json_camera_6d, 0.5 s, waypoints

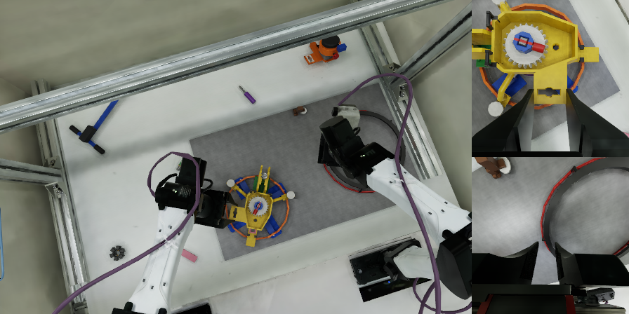R 268 -11 921, 4 -26 96, 100 6 -3, 36. L -16 145 842, 35 26 90, -19 96 -20, 37. Camera 956, 0 -19 -98
{"right": {"position": [0.268, -0.011, 0.921], "rotation": [0.050, -0.963, -0.264, 0.998, 0.060, -0.028], "gripper": 0.036}, "left": {"position": [-0.016, 0.145, 0.842], "rotation": [0.917, 0.102, -0.385, -0.191, 0.961, -0.199], "gripper": 0.037}}

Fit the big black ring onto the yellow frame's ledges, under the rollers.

{"right": {"position": [0.271, -0.024, 0.910], "rotation": [0.061, -0.941, -0.333, 0.997, 0.071, -0.018], "gripper": 0.036}, "left": {"position": [-0.016, 0.142, 0.843], "rotation": [0.919, 0.114, -0.377, -0.192, 0.965, -0.177], "gripper": 0.000}}
